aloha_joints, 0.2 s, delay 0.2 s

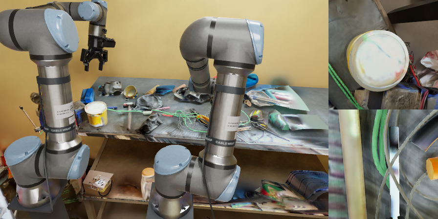R joints -103 -113 -115 -43 90 -123, 484 -500 14, 0 0 -100, 94 33 0, 7. L joints -88 -103 -81 -102 99 119, 515 172 285, -27 15 -95, -83 46 31, 87. Camera -582 -280 790, 84 8 -54, 9 -100 0
[-1.544, -1.801, -1.407, -1.775, 1.728, 2.076, 0.99, -1.802, -1.969, -2.001, -0.744, 1.565, -2.141, 0.08]

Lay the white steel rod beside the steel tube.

[-1.544, -1.801, -1.407, -1.775, 1.728, 2.076, 1.00, -1.803, -1.972, -2.003, -0.739, 1.564, -2.141, 0.23]
